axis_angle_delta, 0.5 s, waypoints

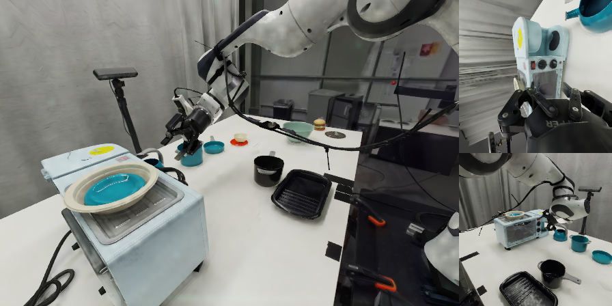R 732 154 185, 10 88 -46, -8 -46 -89, 71. Camera 287 492 443, 49 -74 -45, -84 -54 -3

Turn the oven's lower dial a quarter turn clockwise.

position: -1.3 -0.4 0.1; rotation: -0.49 -0.78 0.39 1.4; gripper: 8.8
